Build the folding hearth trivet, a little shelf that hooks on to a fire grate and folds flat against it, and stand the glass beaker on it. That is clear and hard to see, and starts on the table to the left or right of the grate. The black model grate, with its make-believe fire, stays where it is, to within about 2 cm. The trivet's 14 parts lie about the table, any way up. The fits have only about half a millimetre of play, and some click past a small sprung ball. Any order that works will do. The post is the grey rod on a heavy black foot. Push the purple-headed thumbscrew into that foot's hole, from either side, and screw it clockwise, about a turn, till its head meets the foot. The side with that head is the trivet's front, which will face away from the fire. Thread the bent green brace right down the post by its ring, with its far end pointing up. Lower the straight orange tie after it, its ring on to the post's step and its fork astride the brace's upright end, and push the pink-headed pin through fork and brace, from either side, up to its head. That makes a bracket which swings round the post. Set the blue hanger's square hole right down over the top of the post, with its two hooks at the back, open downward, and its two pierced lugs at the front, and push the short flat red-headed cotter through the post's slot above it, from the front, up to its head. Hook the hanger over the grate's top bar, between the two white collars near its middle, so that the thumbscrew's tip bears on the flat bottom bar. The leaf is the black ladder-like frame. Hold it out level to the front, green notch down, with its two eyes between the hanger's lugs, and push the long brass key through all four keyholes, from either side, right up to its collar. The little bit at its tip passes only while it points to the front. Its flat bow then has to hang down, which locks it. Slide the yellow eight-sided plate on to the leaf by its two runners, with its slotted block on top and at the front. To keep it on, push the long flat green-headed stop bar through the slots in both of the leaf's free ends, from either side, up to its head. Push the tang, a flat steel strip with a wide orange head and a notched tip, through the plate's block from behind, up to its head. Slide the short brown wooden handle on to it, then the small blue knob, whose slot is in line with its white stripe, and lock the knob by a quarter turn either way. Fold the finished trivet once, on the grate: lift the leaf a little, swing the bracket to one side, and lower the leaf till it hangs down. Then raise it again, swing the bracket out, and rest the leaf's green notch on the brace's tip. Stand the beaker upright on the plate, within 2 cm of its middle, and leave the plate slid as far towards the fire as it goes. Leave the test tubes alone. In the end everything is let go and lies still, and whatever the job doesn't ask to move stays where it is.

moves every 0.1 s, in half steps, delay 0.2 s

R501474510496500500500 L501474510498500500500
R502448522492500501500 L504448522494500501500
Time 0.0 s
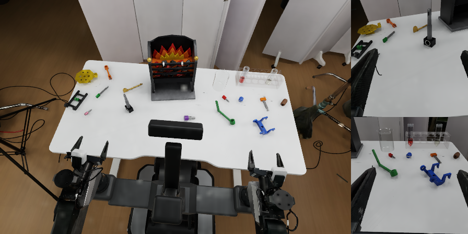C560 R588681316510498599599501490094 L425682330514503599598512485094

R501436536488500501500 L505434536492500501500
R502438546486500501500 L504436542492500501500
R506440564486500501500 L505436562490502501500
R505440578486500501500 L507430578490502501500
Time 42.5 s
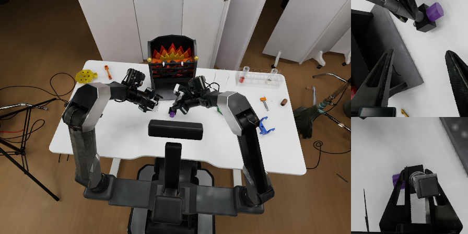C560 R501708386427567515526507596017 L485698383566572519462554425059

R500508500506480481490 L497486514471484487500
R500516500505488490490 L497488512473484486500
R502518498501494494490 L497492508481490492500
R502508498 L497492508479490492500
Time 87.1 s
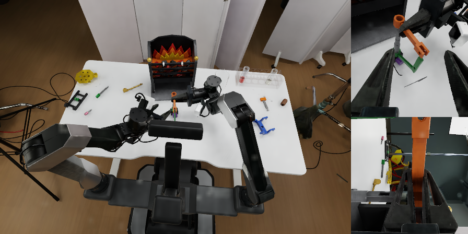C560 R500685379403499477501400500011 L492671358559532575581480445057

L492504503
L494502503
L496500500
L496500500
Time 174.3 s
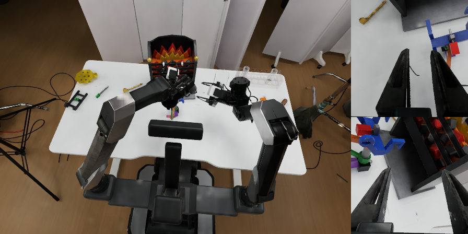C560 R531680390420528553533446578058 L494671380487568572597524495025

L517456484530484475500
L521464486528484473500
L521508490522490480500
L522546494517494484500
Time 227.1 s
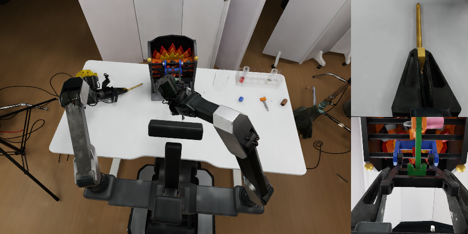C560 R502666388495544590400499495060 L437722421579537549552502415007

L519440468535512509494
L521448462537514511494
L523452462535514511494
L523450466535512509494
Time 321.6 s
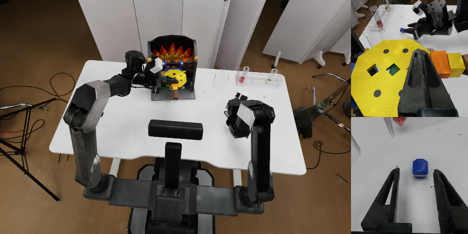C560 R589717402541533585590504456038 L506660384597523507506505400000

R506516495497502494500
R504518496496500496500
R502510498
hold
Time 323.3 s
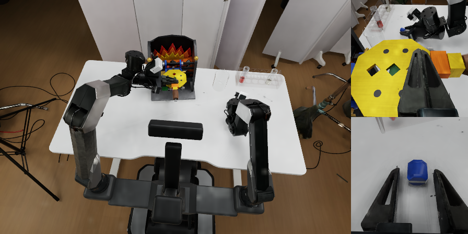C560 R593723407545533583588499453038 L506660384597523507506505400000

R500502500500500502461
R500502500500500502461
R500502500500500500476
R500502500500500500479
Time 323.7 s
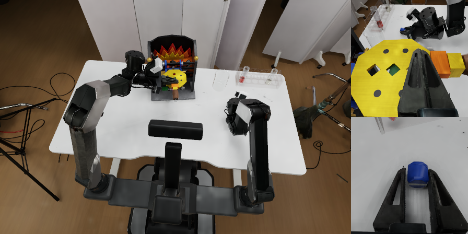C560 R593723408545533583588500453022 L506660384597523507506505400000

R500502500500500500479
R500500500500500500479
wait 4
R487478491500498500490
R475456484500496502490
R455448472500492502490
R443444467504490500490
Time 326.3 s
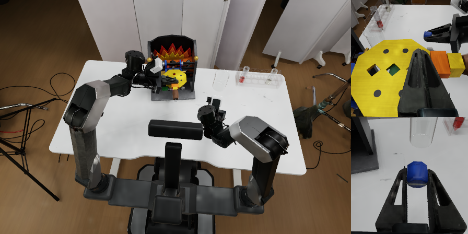C560 R545689378519534592598499480022 L506660384597523507506505400000

R437452463502488504490
R439452463502488502490
R439452463502490502490
R438452461502488502490
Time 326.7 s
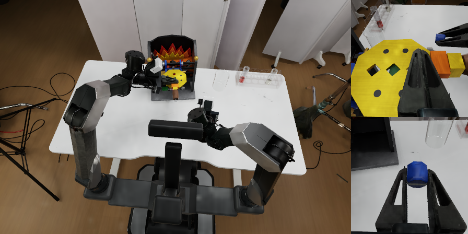C560 R534682371513534593599499487022 L506660384597523507506505400000

R436452461502488502490
R438452461502488504490
R436454461502488502490
R439456463502488502490
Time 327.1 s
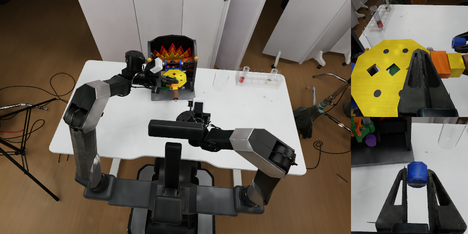C560 R523674365507534594600499493022 L506660384597523507506505400000

R443460465502490502490
R453464470502492502490
R460474475502492500490
R468478481502494502490
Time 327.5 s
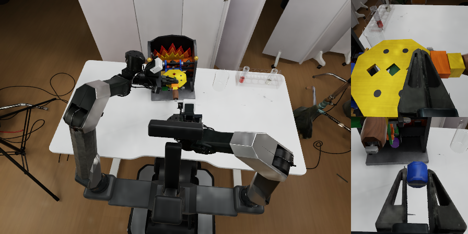C560 R513667358501533594600500499022 L506660384597523507506505400000

R474482482
R479484486500496502490
R482488496
R486488501500496500490
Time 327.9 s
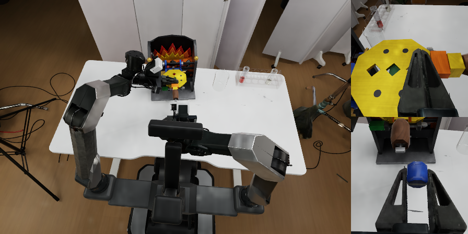C560 R508663355498533595600500502022 L506660384597523507506505400000

R486490505
R489490507
R487490507500498500490
R492492505
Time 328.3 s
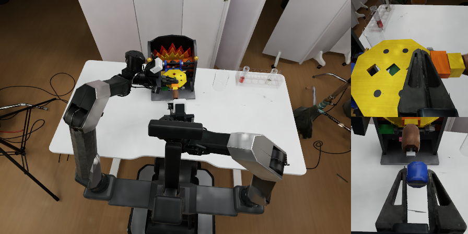C560 R505662356496533594600500504021 L506660384597523507506505400000

R496494502
hold
hold
hold
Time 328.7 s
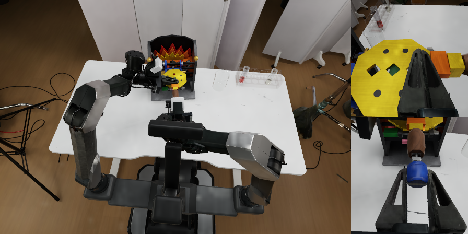C560 R504661357496533594600500505021 L506660384597523507506505400000

hold
R501498506498498500490
R499500512
R501498512
R499498510
R497498512
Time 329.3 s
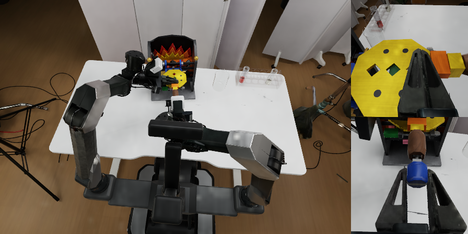C560 R504661358495534594600499505021 L506660384597523507506505400000

R497498514
R499500510
R499500510
R499498514
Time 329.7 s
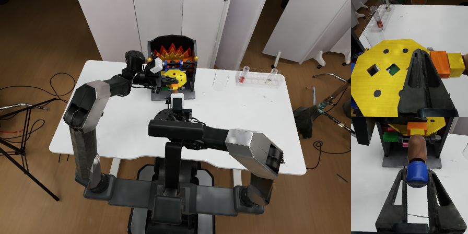C560 R504661361495534594600499506022 L506660384597523507506505400000

R499498512
R501500506
hold
hold
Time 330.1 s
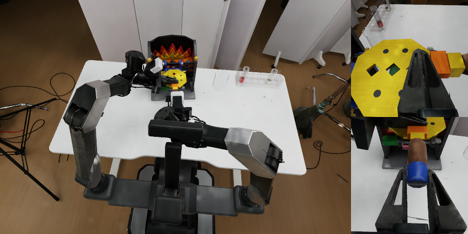C560 R504661362495534594600499506022 L506660384597523507506505400000

hold
hold
hold
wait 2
R500498502495500512490
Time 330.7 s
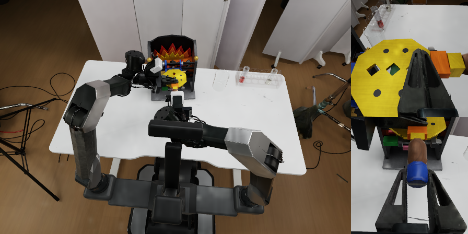C560 R504660362495534594600500506022 L506660384597523507506505400000

R500496500492502523490
R504498500495502531490
R504500500497502536490
R504500500497502538490
R504498500497502538490
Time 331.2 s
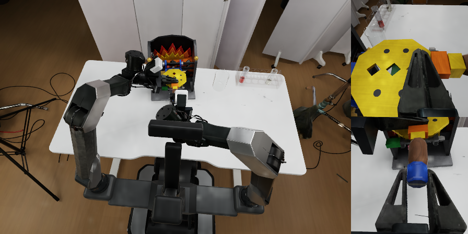C560 R503660362487535593597524505022 L506660385597523508506505400000

R504498500497500538490
R504498500500500540490
R506498499500502540490
R504498500497502538490
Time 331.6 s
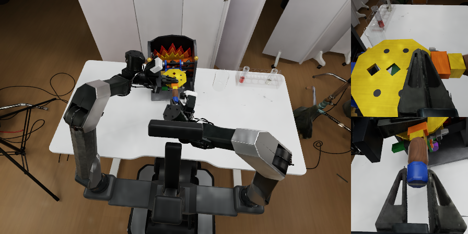C560 R503660362479532592588547504022 L506660385597523508506505400000

R504498500497502538490
R504498500499502538490
R504498500499502538490
R504500502497502538490
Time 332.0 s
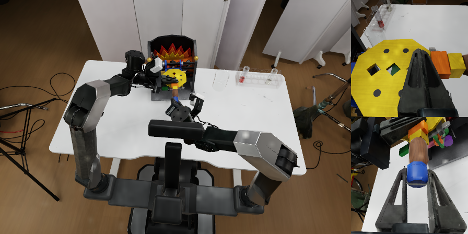C560 R503660362470525592569573502022 L506660385597523508506505400000

R504500502497500538490
R504500502499500538490
R502502502499502538490
R502506502497502538490
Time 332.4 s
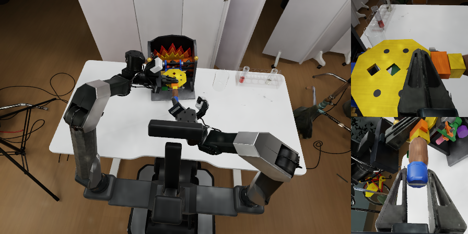C560 R503660362465518592549587502022 L506660385597523507506505400000

R500506502497502538490
R502504502497502538490
R502506502497502536490
R502506502497500536490
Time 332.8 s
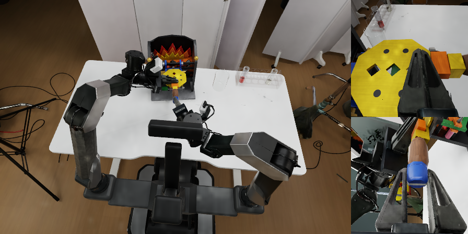C560 R503660362462509592522598500022 L506660385597523507506505400000

R502506500497500530490
R502506500498500526490
R502504500499502514490
R500504502
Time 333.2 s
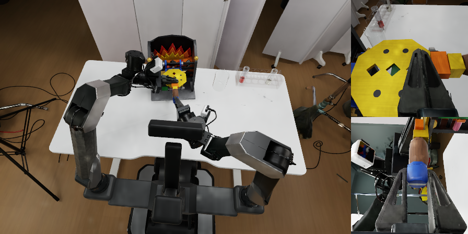C560 R503660362460500592498600499022 L506660385597523507506505400000

R500504500
R498506500
R498506500
R498506500
hold
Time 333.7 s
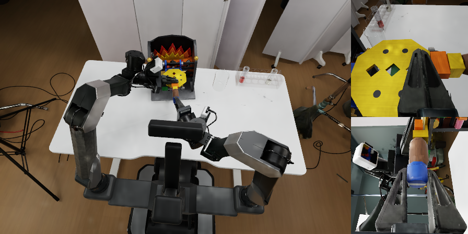C560 R503660362461499592496600499022 L506660384597523507506505400000

hold
R500502500500500498517 L472492504
R500502500500500498517 L445484509
R512498473500500500514 L438474507488496495514
R521488444 L445466515475488492507
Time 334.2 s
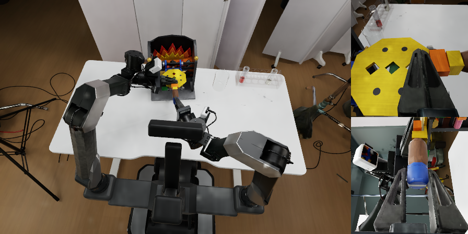C560 R503661363461501592498600498035 L503660382597523502502503400000

R531492441507494489500 L459468508469488491507
R538494456512490479500 L464470505469488491500
R544506472513490471500 L468474503469490493508
R544506478515492467500 L470474503469490493506
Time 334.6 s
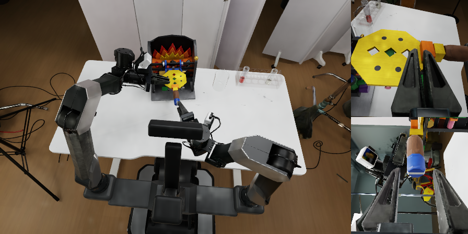C560 R509662354459501591509600503037 L496655381598518501505475403011

R541506484517492466500 L476480502467490493509
R535504487517492468500 L478484500467492493506
R529506491517492466495 L482488500467492495509
R524506494517492466495 L482490500467492495506
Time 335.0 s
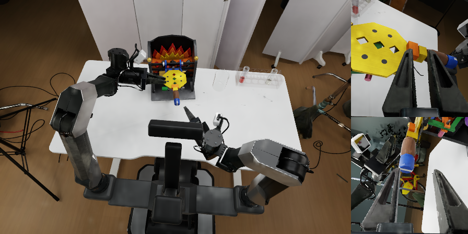C560 R516664352454502589534593516036 L493652378599514498505450414021

R518504498517492468495 L488492497467494495509
R512504501517490468500 L492496495467494495507
R507504507517490468500 L493500495467496495510
R503504512519492468500 L495502492468496497506
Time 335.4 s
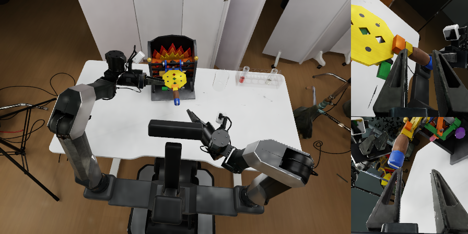C560 R518666352449503586554579529031 L492651375599510496504428431033

R498502518521492470500 L499508492466496497500
R494504521519492470500 L503510492466496497500
R489506529519492468500 L505514490466498497500
R485502533521490468500 L507516489466498499500
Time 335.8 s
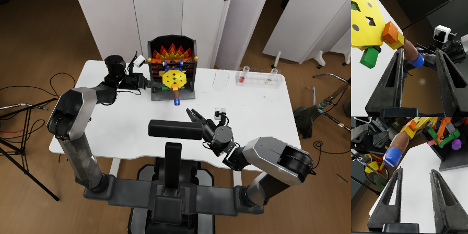C560 R518666355445503584567562541031 L493653371600507493503413451037

R484504544521492468500 L509518487466498499500
R482506548519492470500 L509520485466498499500
R479506556521490470500 L510522481466498499500
R479506562523490470500 L512520479464498497500
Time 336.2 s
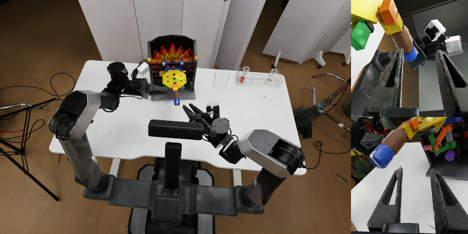C560 R514668363441504580575538554031 L496656366599504488501403476037

R484508564520494474500 L509516483474498498500
R487508555516494480500 L503512492484498499500
R490504543513494485500 L502506500488496499500
R493502533509496489500 L500502504494494499500
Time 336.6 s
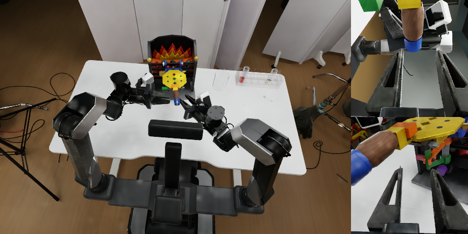C560 R510670375437505577577515562031 L498659360599501485501400498037

R494500525509498493500 L499500510498494498500
R496500520507498493500 L497496512502494498500
R495500516506496495500 L495496514504494498500
R495496512506496495500 L495496514502494498500
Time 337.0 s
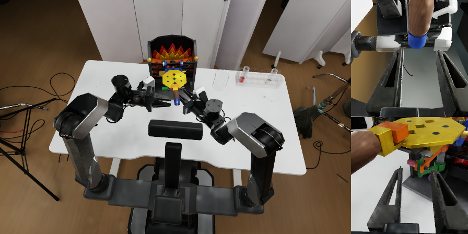C560 R509672381436506577577506564031 L499660359599500485501400502037

R497498512508498495500 L495496514502494498500
R497498512506498495500 L495498514502494500500
R495498512506496495500 L497498512
R497494508506498497500 L497498508
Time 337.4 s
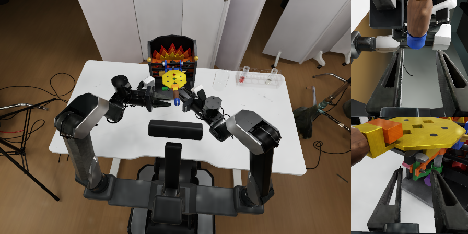C560 R509672383436506576576501565031 L499660359599500485501400502037

R498494502 L497496506
R498494498 L498498504
R498492496
R498492496
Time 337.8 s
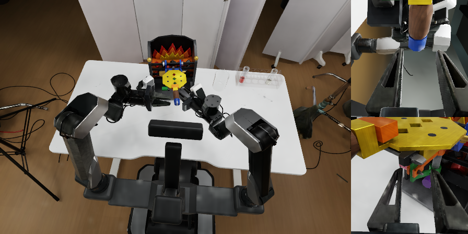C560 R508673385435506576576500565031 L498660360599500487501400502037

R498494496
R498496498
hold
hold
hold
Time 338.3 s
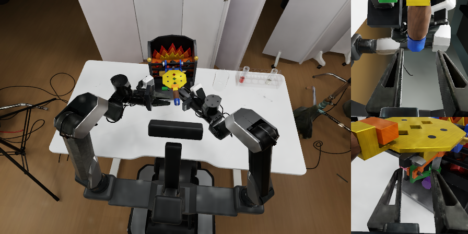C560 R508672385435505576576499565031 L499660361599500488500400501037

L514502499500498498500
L524504498500496498500
L527508492
L521508490498500500500
L517504492
L518504494
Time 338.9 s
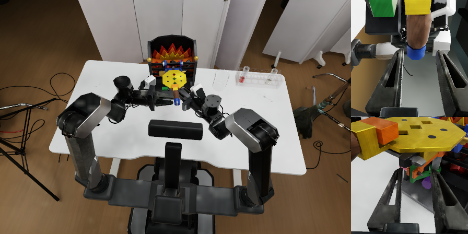C560 R508672385435505576576499565031 L502660361600499490499400501037

L518502494
L518502494
L520500494
L514502495
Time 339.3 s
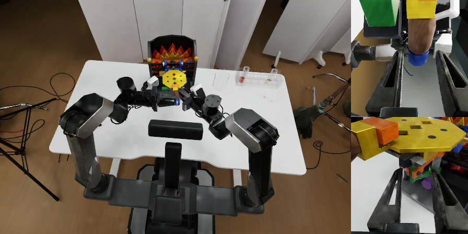C560 R508672385435505576576499565031 L505660361600499490499400500037

L508504495
L504504498
L504502498500500500463
L504502498500500500463
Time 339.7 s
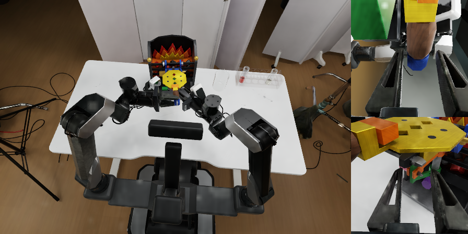C560 R508672385435505576576499565031 L506660360600499490499400501037

L502502496500502500478
L502502496500502500480
L502502498500502500480
L502500498500500500480
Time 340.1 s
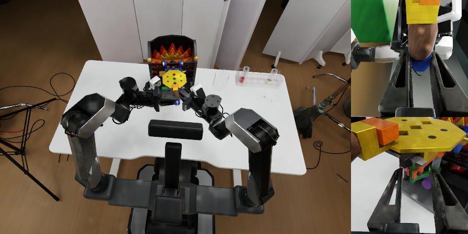C560 R508672385435505576576499565031 L506660361600499491499400501021

hold
hold
hold
hold
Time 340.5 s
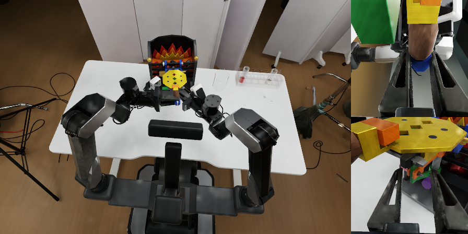C560 R508672385435505576576499565031 L507660361600499490499400502021

L495486510490502499490
L492474525480504500490
L492464541476502498490
L491460553476498498490
L493466555478496498490
L493470553480496498490
